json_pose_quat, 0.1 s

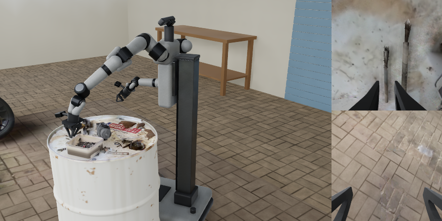R 579 -295 -87, 71 -17 -68, -1 -97 24, 89. L 295 666 31, 20 -3 -98, -9 -100 1, 18. Base. Camera -841 2036 794, 38 -86 -34, -92 -40 0
{"right": {"position": [0.579, -0.295, -0.087], "rotation": [0.112, 0.915, 0.043, 0.385], "gripper": 0.089}, "left": {"position": [0.295, 0.666, 0.031], "rotation": [0.008, 0.994, -0.046, 0.100], "gripper": 0.018}, "base": [0.000, 0.000, 0.000]}

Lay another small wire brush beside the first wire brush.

{"left": {"position": [0.295, 0.666, 0.024], "rotation": [0.008, 0.994, -0.049, 0.100], "gripper": 0.020}}
